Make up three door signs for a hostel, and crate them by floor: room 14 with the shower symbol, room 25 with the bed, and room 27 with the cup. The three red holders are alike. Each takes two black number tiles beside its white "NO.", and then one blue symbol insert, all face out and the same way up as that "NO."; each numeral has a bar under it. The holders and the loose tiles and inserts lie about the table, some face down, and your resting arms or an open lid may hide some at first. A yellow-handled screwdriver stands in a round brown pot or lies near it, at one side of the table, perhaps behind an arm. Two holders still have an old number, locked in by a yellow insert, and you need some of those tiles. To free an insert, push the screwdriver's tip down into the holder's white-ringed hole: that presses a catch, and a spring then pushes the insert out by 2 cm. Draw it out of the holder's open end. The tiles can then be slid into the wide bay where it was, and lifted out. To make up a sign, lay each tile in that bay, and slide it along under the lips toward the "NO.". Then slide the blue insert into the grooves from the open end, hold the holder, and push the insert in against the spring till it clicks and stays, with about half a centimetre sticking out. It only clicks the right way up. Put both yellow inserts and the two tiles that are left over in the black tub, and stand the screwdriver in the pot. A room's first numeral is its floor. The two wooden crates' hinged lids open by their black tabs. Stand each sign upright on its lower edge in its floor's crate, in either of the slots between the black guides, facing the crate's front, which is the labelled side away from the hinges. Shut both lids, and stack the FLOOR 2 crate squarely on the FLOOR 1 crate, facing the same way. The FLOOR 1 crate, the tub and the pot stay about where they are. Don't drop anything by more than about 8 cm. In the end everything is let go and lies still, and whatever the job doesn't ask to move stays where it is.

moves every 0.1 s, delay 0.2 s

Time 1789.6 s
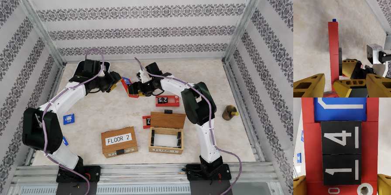C556 R475699386421561504558572537070 L459678391553566553565428525044

R500502499 L500528497494501504500
R500502499 L500528497494501504500
R500502499 L500528497494501504500
R500502499 L500525496495501504500
R500502499 L499517496497500503500
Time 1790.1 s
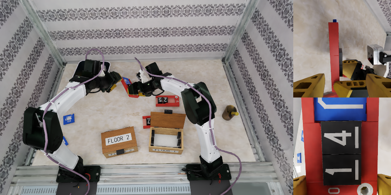C556 R475699386421561504558572537070 L459679391553567552565429526044

L498507498
L498501501
L498499502
L499499501
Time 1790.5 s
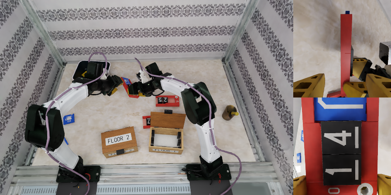C556 R475700386421562504558572537070 L459685389552570549567431528044

hold
hold
hold
hold
